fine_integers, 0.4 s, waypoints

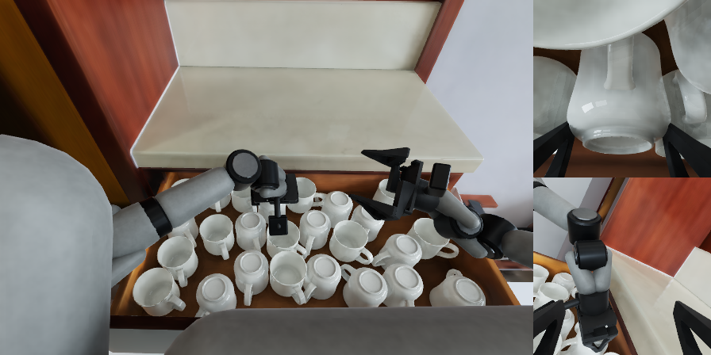R 411 -131 272, 29 94 18, 81 -34 48, 88. L 516 30 85, 46 3 -89, -7 100 0, 68. Base. Camera 64 57 624, 70 -2 -72, -1 -100 1
41143,-13077,27161,-10812,-13367,-19078,8757,51617,3015,8489,-869,26646,229,6757,0,0,0

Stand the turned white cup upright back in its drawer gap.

41119,-13065,27190,-10851,-13505,-18957,8760,51212,3193,12826,552,27058,-2064,2711,-24,-20,1
